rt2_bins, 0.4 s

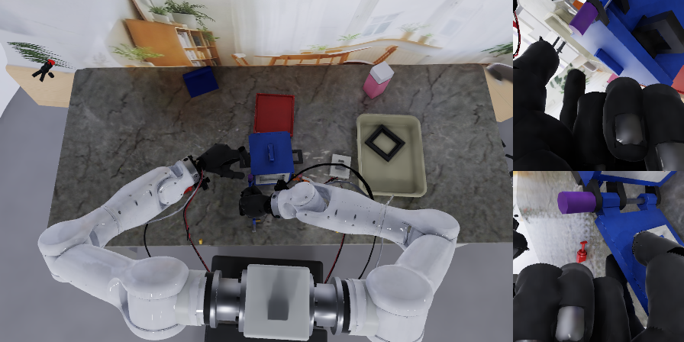R 321 71 102, 44 11 -89, 13 -99 -5, 20, tips -7 -129 209, 0 -150 197, -25 -123 111, 3 -113 108, 6 -116 93. L 382 89 181, -38 -90 -23, 92 -39 1, 20, tips 19 140 195, 29 164 185, -4 137 98, 19 125 96, 23 129 78. Camera -14 32 1277, 34 2 -94, 4 -100 0

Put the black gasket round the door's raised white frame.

0 135 118 158 134 132 117 184 127 130 129 127 126 129 128 128 128 128 128 128 128 128 128 128 128 128 128 128 128 194 128 128 128 128 128 128 128 128 128 128 128 128 128 128 128
